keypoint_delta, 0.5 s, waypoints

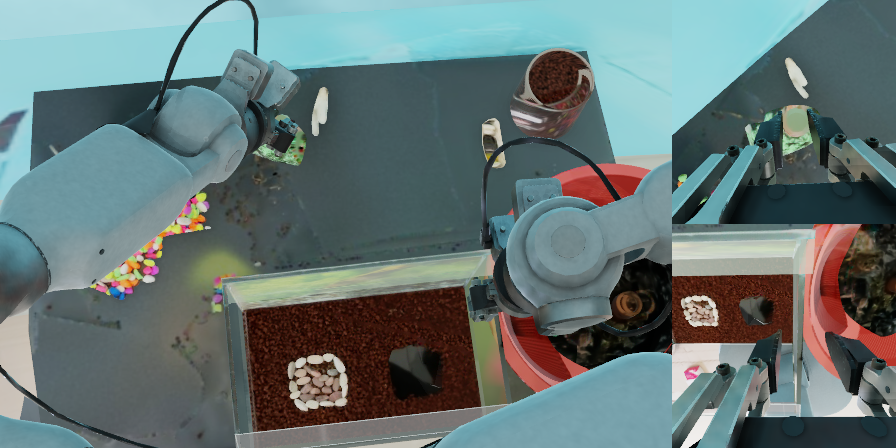R 182 1113 174, 1 100 -4, 99 0 12, 40. L -68 1224 437, 23 91 35, 84 0 -54, 21. Camera 1338, 0 97 24, 100 0 0

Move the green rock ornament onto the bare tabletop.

R500500500496500500505500501 L375497345469500524501500495
